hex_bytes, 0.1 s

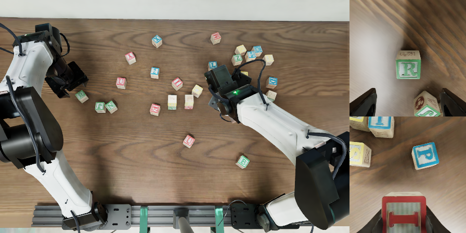R 193 704 295, 23 89 40, 87 -1 -49, 30. L -323 707 338, -2 100 0, 77 1 64, 58. Camera 787, 2 95 32, 100 -2 0

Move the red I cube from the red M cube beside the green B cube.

7E08417EC7EA7FA842DC37FB7FA80F80080080062F
